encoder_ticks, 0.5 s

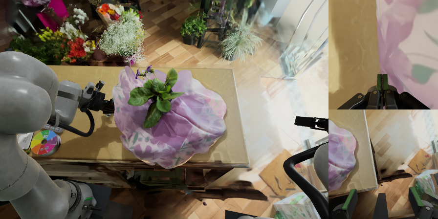R joints -3 -63 -7 -159 -4 126 -4, 351 -442 411, 49 -1 -87, 0 -100 1, 85. L joints -32 12 41 -147 -81 116 65, 435 279 112, 17 -80 -57, 12 -56 82, 0. Camera 11 -18 976, 47 9 -88, 18 -98 0
2020,1334,1966,235,2003,3480,2002,85,1687,2188,2513,380,1126,3367,2783,0

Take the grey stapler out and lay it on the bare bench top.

2020,1334,1966,235,2003,3480,2002,85,1540,2191,2511,405,1387,3715,2462,40
